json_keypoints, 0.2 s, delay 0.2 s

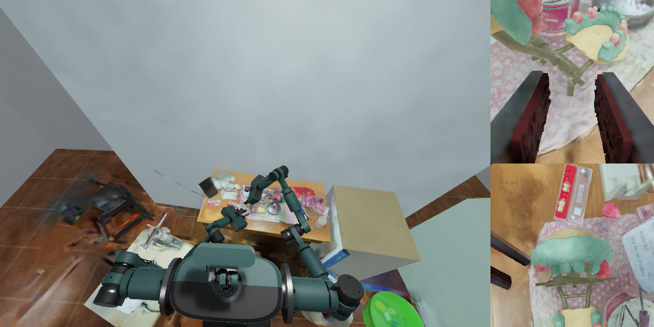R 490 -42 174, 8 46 -88, 99 -17 0, 81. L 426 -38 80, 56 -62 -55, -74 -67 0, 20. Camera -73 -63 1177, 63 4 -78, 6 -100 0
{"right": {"points": [480.4, -97.6, 280.4, 440.0, -33.6, 174.5, 539.1, -50.6, 174.2]}, "left": {"points": [358.3, 36.2, 146.0, 411.3, -51.2, 80.0, 440.6, -24.5, 80.0]}}

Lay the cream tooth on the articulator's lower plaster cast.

{"right": {"points": [480.4, -97.8, 282.4, 440.8, -33.9, 176.5, 538.4, -50.6, 176.3]}, "left": {"points": [359.7, 35.9, 150.3, 412.6, -50.5, 83.1, 441.2, -24.4, 83.2]}}
